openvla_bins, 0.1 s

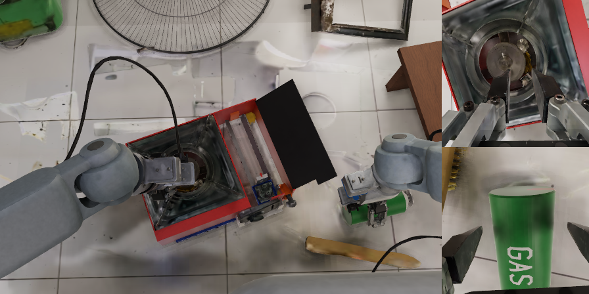R 342 146 1144, 3 40 92, -23 -89 40, 86. L -91 67 1010, 29 9 95, 7 99 -12, 22. Camera 1183, 0 -30 -96

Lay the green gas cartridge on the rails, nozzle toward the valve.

128 129 130 128 128 128 217 128 128 128 128 128 128 54
